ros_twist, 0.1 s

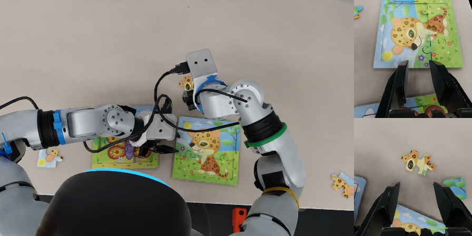R 335 -53 47, 45 21 -87, 42 -91 -1, 49. L 216 -18 27, 1 -74 -67, -100 -3 1, 29. Camera 64 -44 672, 31 4 -95, 14 -99 0

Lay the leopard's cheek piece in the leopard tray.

right_twist: {linear: {x: 0.027, y: -0.021, z: -0.028}, angular: {x: -0.12, y: 0.01, z: -0.33}}
right_gripper: {position: 0.049}
left_twist: {linear: {x: 0.000, y: 0.000, z: 0.000}, angular: {x: 0.00, y: 0.00, z: 0.00}}
left_gripper: {position: 0.030}
